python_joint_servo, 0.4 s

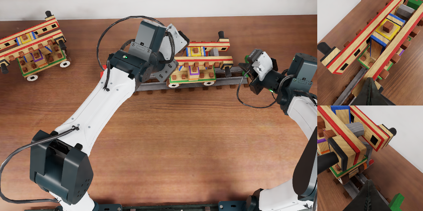R joints -16 98 53 6 -49 -48, 435 -243 161, 70 59 -41, 70 -66 25, 0. L joints -28 106 91 -35 7 20, 433 -5 219, 51 -42 -75, -73 -67 -13, 0. Camera 31 29 898, 35 0 -94, -3 -100 -1
right.servo_j([-0.284, 1.716, 0.929, 0.099, -0.852, -0.841])
right.gripper.move(0.000)
left.servo_j([-0.495, 1.847, 1.596, -0.615, 0.121, 0.351])
left.gripper.move(0.000)

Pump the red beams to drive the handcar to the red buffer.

right.servo_j([-0.287, 1.716, 0.934, 0.096, -0.861, -0.851])
left.servo_j([-0.441, 1.790, 1.481, -0.569, 0.162, 0.408])
